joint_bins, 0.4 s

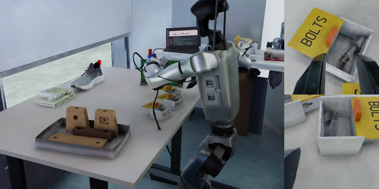R joints 20 -55 -19 -9 34 3 65, 206 -212 64, 47 73 -50, 84 -54 0, 75. L joints -75 23 -57 8 -38 40 -41, 262 -118 90, -10 -77 -63, -99 11 1, 25. Camera -339 1240 549, 45 -83 -33, -88 -47 0

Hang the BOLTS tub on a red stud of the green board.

128 128 128 128 128 128 128 222 116 112 123 158 134 115 112 70
